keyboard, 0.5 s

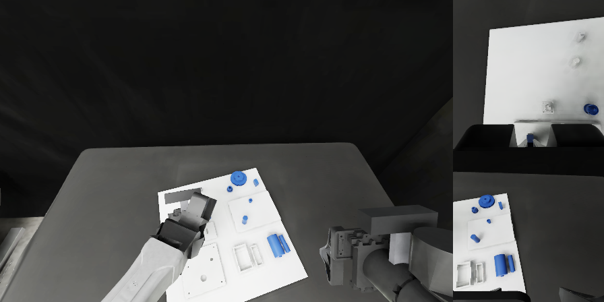R 238 429 83, -4 69 73, 100 -2 7, 74. L -116 610 163, -27 84 47, 95 15 28, 6. Camera 642, 1 77 63, 100 -1 0

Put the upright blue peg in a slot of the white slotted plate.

L> d1 s2 i4 l2 x6
